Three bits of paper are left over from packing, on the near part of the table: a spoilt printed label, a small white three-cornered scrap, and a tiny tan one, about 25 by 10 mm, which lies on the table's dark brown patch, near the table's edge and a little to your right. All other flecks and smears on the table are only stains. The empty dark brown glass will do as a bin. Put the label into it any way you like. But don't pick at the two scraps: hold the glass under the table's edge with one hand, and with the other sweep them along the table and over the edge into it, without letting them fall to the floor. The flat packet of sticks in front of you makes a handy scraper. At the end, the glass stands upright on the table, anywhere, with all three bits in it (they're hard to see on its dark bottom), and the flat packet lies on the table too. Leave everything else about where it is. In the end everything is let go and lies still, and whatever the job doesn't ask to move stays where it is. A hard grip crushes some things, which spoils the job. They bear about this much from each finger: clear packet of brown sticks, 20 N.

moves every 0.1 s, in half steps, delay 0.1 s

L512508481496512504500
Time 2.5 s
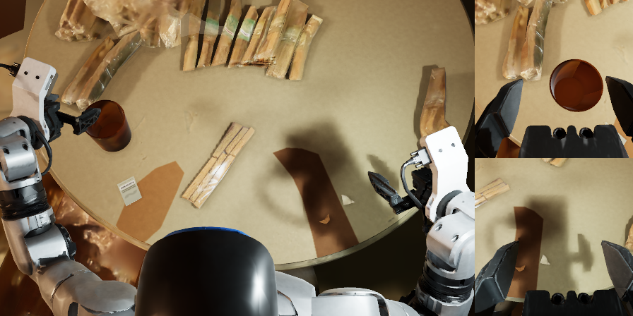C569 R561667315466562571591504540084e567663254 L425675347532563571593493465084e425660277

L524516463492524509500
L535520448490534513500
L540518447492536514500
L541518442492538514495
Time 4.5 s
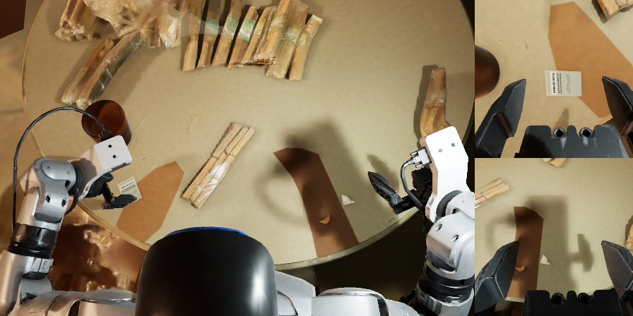C569 R561667315466562571591504540084e567663254 L445700318549584525548499412078e420662262

L500518492
L498512496499502501500
L497506497
L496504499
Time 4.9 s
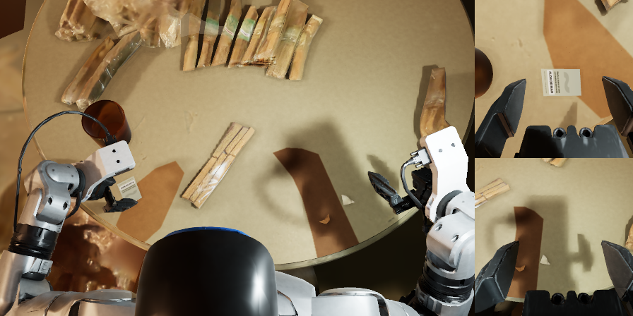C569 R561667315466562571591504540084e567663254 L445703316548585523546498411078e420662261

L496500502
L496500502
L496500502
L496500502
L496500502
hold
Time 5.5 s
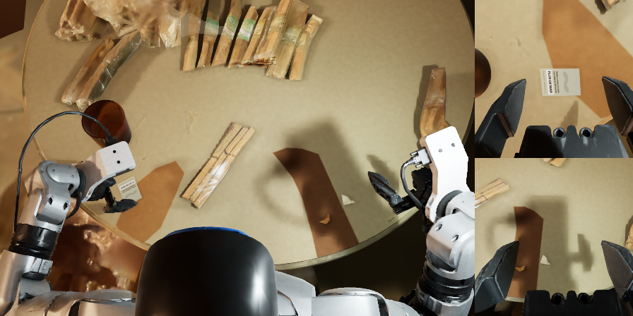C569 R561667315466562571591504540084e567663254 L445703316548585523546498411078e420662261

hold
hold
hold
L500514500
L500526500
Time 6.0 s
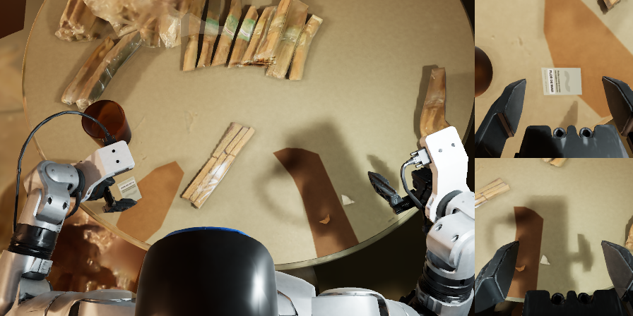C569 R561667315466562571591504540084e567663254 L444703317548585524546498411078e420662261

L499534501500502500500
L499532499
L499526499
L500516500
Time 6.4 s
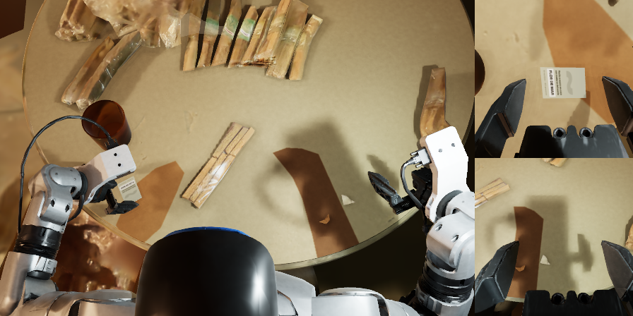C569 R561667315466562571591504540084e567663254 L444708317548584524546498411078e421664262

L501516499499504501500
L501516499
L500518500
L501516501
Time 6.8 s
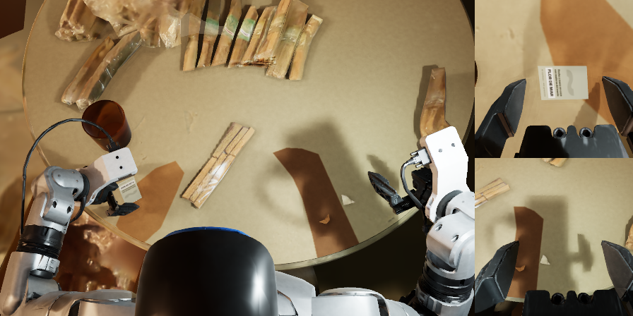C569 R561667315466562571591504540084e567663254 L444711317548585523545498411078e422665262

L501512501
L501510499
L501508496
L503508494
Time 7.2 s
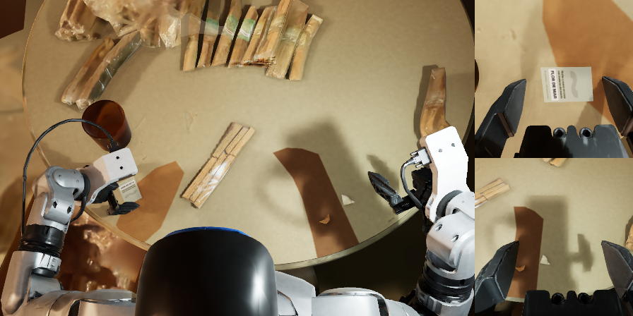C569 R561667315466562571591504540084e567663254 L444712318548584524544500410077e422665262

L503508494
L501508493
L503508494
L503508494
L501508493
L503508494
L503508494
L501508493
L501508493
L501508493
L501504493
L501500493
L501500493497500500495
L501500496497502500495
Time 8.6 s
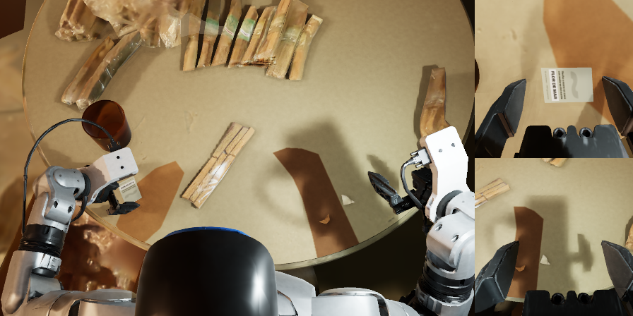C569 R561667315466562571591504540084e567663254 L444712318548584524545500411076e422665262

L498500496497502500490
L498500496497500500490
L500500494499500499490
L500500494499500499490
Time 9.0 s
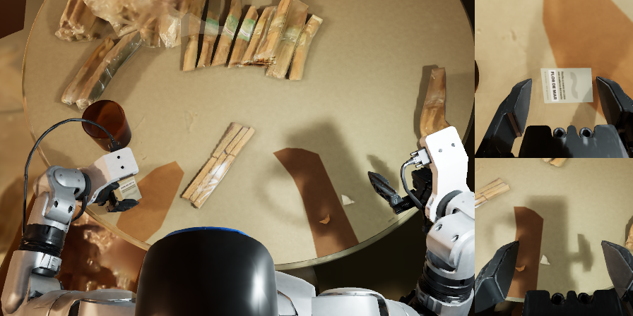C569 R561667315466562571591504540084e567663254 L444712318548585524545500411064e422665262

L500500497499500499490
L500500497499500499490
L500500497499500499490
L501500499499500499490
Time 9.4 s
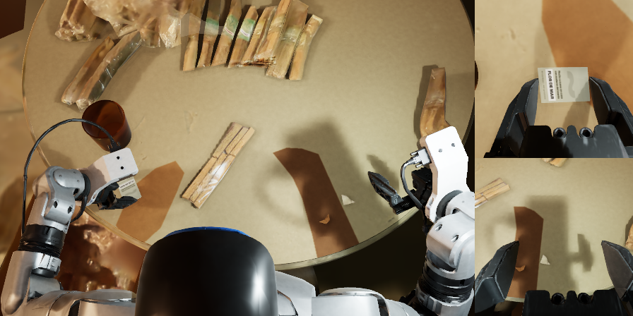C569 R561667315466562571591504540084e567663254 L444712317548585523545499411051e422665262

L501500499499500499490
L500500500500500500495
L500500500500500500495
L497470506501490499495
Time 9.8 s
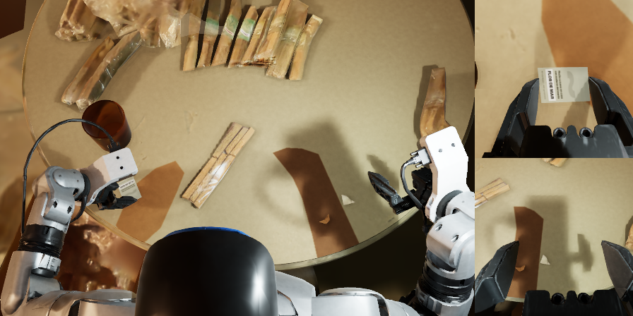C569 R561667315466562571591504540084e567663254 L444712317548584523545499411050e422665262

L496438513503478497505
L496398524508464494500
L495374534511458494500
L490380540510454493500
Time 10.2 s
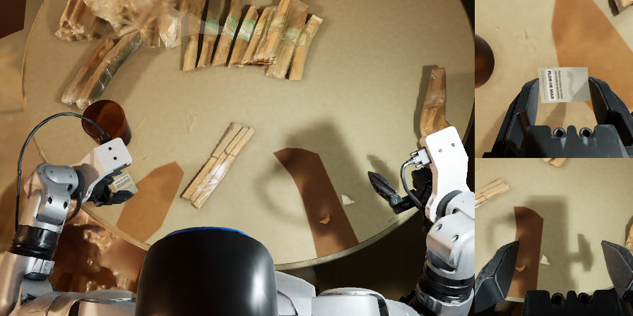C569 R561667315466562571591504540084e567663254 L443702318546584528557497418050e420662262

L486390547511454494500
L476430563508454497500
L468464574504456501500
L471490560501466501500
